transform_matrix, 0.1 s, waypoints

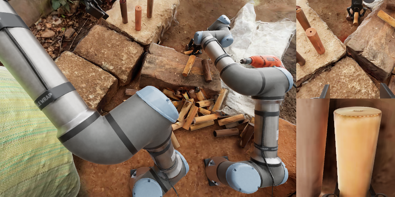R 804 -225 -50, -14 48 -87, -98 -19 5, 35. L 699 309 457, 17 -52 -84, -95 -30 0, 67. Camera 190 234 924, 29 -11 -95, -12 -99 7
right matrix: 0.142 -0.980 -0.141 0.804 -0.857 -0.193 0.477 -0.225 -0.495 0.054 -0.867 -0.050; gripper: 0.035
left matrix: 0.254 -0.953 0.169 0.699 -0.796 -0.305 -0.523 0.309 0.550 -0.001 -0.835 0.457; gripper: 0.067

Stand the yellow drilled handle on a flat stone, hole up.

right matrix: 0.137 -0.980 -0.145 0.804 -0.859 -0.191 0.476 -0.225 -0.494 0.059 -0.868 -0.050; gripper: 0.000
left matrix: 0.253 -0.953 0.167 0.699 -0.796 -0.304 -0.524 0.309 0.550 -0.001 -0.835 0.457
